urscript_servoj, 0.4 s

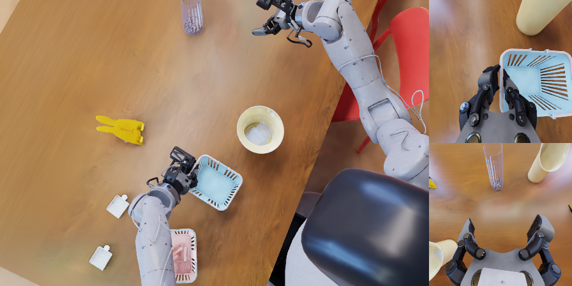R joints -66 -57 111 -85 -54 -29 61, 539 -484 223, 78 13 -61, 17 -99 0, 121. L joints 20 -68 9 -55 36 -43 0, 445 -5 72, -2 -77 -63, -99 -7 12, 2. Camera 288 103 1368, 11 -16 -98, -81 -59 0
servoj([-1.1597, -0.9997, 1.9339, -1.4922, -0.9414, -0.4979, 1.0671]) # right
rq_move(0) # right
servoj([0.3516, -1.1915, 0.1537, -0.9677, 0.6305, -0.7433, -0.0082]) # left
rq_move(251) # left

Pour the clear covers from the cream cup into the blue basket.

servoj([0.3522, -1.1983, 0.1550, -0.9555, 0.6354, -0.7550, -0.0026]) # left
rq_move(116) # left
